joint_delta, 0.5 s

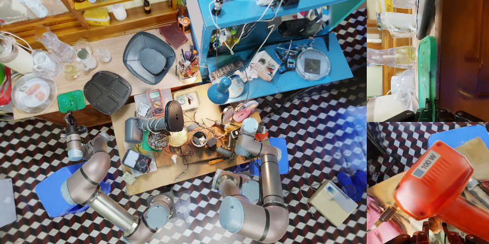R joints 57 -101 143 -137 -103 -99, 327 -377 82, -2 -23 -97, -91 40 -8, 20. L joints 118 -29 87 -224 -113 278, 725 688 78, 97 9 -22, -23 0 -97, 5. Camera 258 53 1395, 17 -4 -98, -25 -97 0

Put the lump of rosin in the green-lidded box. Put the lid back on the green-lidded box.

R511453460590499511480 L500500500500500500495
